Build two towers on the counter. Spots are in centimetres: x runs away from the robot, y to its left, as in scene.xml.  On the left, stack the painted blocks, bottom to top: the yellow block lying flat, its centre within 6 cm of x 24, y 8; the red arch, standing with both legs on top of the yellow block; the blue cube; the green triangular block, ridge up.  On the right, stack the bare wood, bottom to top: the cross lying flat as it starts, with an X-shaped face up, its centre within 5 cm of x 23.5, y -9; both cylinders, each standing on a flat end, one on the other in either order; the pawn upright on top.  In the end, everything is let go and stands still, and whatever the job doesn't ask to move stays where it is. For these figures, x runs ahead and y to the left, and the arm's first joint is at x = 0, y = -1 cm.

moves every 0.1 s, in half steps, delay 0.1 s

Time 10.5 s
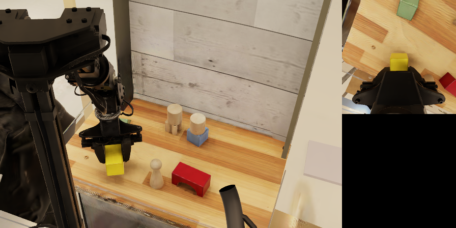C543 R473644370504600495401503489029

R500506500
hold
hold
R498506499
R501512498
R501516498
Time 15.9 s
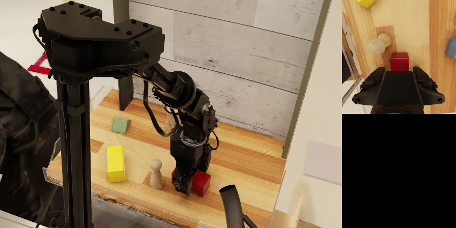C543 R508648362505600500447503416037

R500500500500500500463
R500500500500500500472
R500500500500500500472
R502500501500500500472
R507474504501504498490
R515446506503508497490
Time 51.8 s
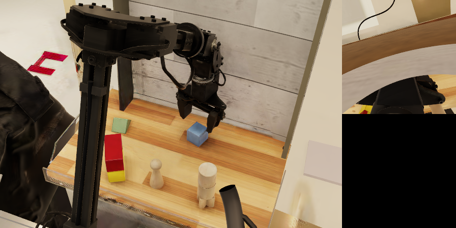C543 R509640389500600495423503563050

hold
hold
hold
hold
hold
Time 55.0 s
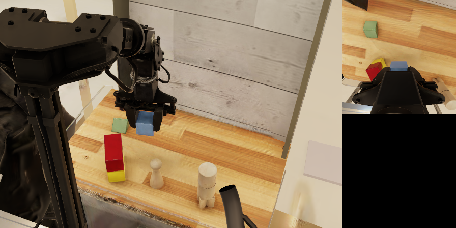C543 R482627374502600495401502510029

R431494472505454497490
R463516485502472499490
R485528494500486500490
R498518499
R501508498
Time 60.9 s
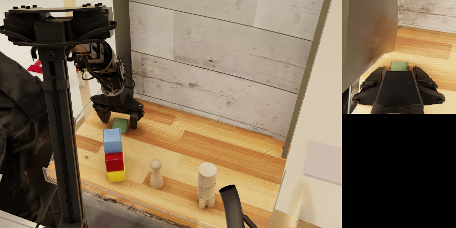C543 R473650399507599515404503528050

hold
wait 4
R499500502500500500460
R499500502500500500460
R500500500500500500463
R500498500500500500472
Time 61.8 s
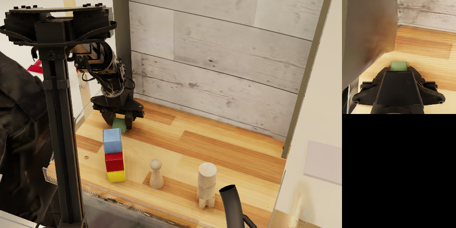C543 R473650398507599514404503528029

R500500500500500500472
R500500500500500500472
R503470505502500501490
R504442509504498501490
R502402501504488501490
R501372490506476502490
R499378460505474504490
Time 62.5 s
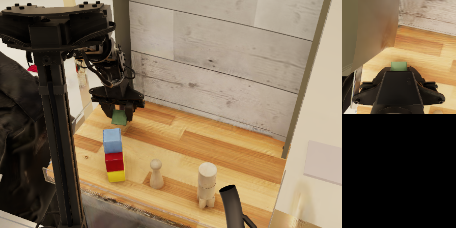C543 R473637396506599513402504518029

R500394434501474502490
R499424406499474502490
R498444396503476503490
R498474410505480504490
R499498431506484502490
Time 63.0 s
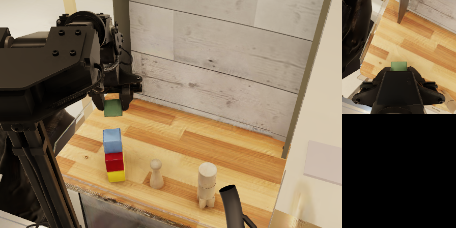C543 R474621376502599516400503495029

R496520462502490501490
R496528486499494502490
R496516499
R497506497
hold
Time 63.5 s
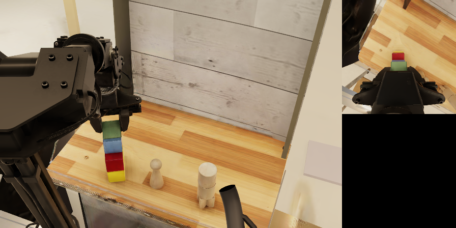C543 R474625371502599516401503490029

hold
R494506498
R490514499
R492516500
R494514498
R499510498
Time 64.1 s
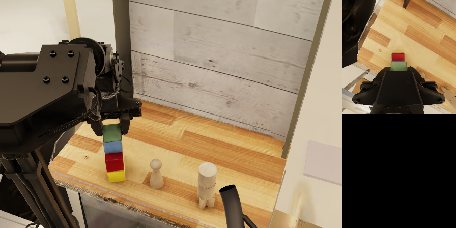C543 R474627371502599516400503491029

R500508500
R500504500
hold
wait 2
R498500499500500500523
R498500499502500501523
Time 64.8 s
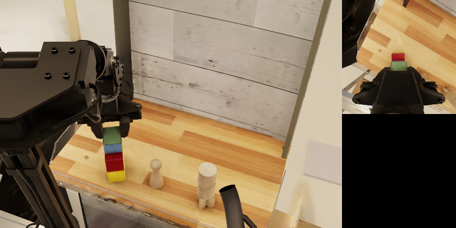C543 R473628371501599516400503491031

R498500499500500500519
hold
hold
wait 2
R498468506502500499500
R497438512504500499500
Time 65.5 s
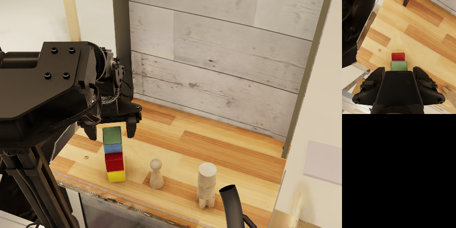C543 R473628370501599515400502491049

R513412506501496498500
R531398500495492495500
R552430485493492496500
R569466476494494498500
R580530460486494498500
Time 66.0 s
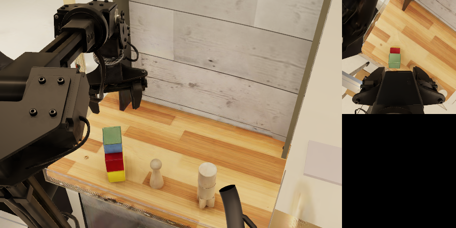C543 R480612368502600509402504482049

R583576455480492497500
R556598462478492498500
R534600474480494498500
R511572491488494499500
R501546496494496500500
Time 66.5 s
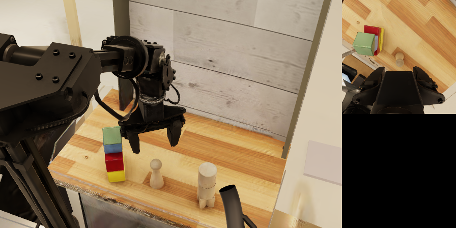C543 R492630362504600497403503474050

R498522499
R499510498
hold
hold
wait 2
R500510500
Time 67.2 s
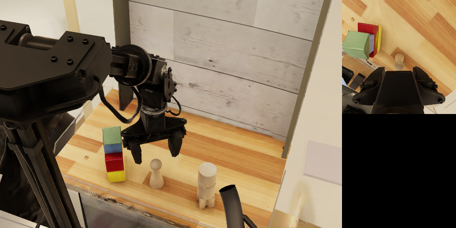C543 R492632362504600497403503474050

R500520500
R498528499
R499532498
R499526498
R499522498
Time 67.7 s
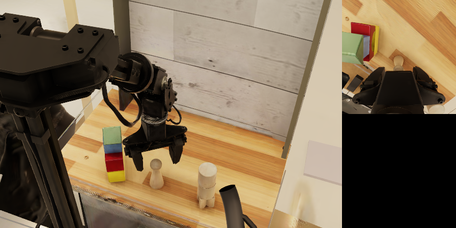C543 R492638362504600497403503474050

R499516498
R499510498
R501504498
hold
hold
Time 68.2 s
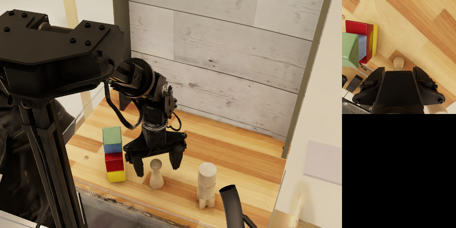C543 R492640362504600496404503474050

hold
R500502500500500500460
R500500500500500500460
R500500500498500499463
R500500500498500499482
R500500500500500500482
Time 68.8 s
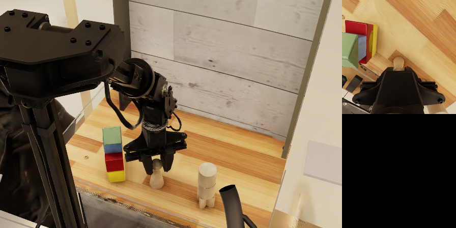C543 R492640362504600496404503474019

R500500500500502500483
R505476504502504499490
R512450510505506497490
R517414505505512497490
R523390500505516497490
R545382488505516495490
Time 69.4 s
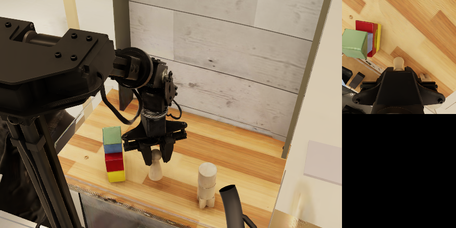C543 R493628361504600495403502476019

R565388477505514495490
R580414466505514497490
R586436462505516497490
R569482463500518500490
R552514469499516502490
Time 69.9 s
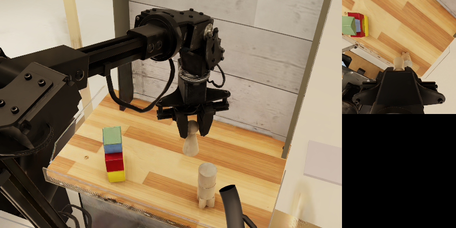C543 R509611354505600497401504486019

R526526482499508502490
R510528494499506502490
R499518498
R499506498
hold
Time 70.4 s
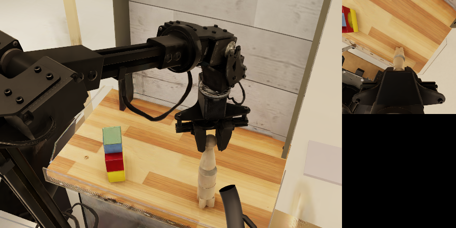C543 R512615352504600495401503489019

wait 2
R502506501
R502514501
R500516500
R500516500
R500510500
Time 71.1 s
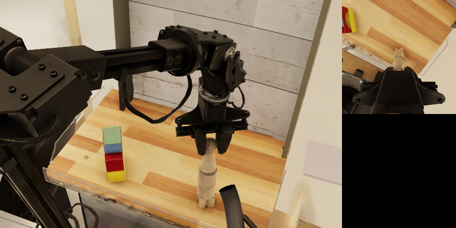C543 R512618352504600496401504489019

R498506499
hold
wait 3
R498502499500500500533
R500502500500502500533
R500502500500502500526
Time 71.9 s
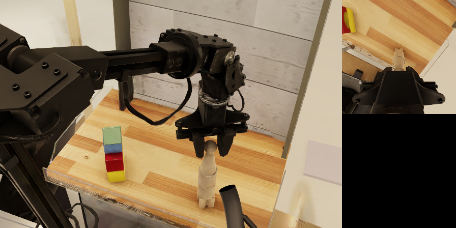C543 R512619352504600495401503489043

R501498502500500500507
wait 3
R504480501501502498500
R507462498
R507446498
R506434500
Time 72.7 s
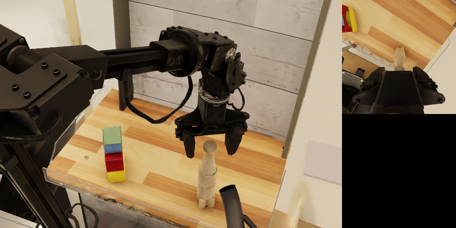C543 R512615351503600494401502490049

R501446502
R497464503502500499500
R498482501
R500488500
R500492500
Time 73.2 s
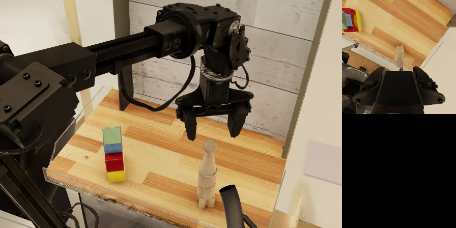C543 R512609352503600495401502490049

R502492501
R501492502
R501492502
R500494500
R500494500
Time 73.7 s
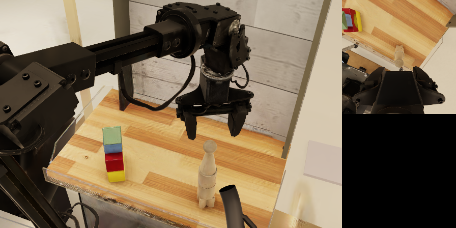C543 R512608352503600495401503490049

R500492500
R500492500
R500494500
R500494500
R500492500
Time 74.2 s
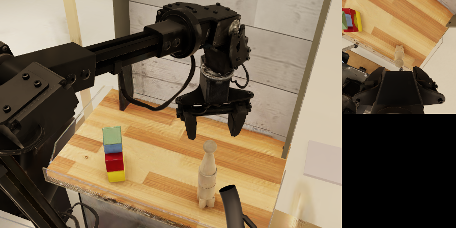C543 R512608352503600495401503490049

R500492500
R500494500
R500492500
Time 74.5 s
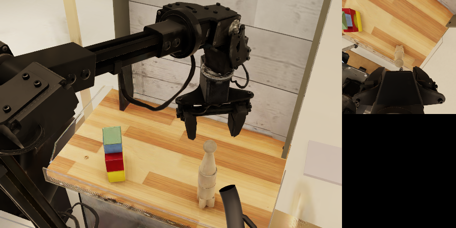C543 R512608352503600495401503490049

R500492500
R500494500
R499494502
R500494500
R500492500
R500494500
R500494500
done
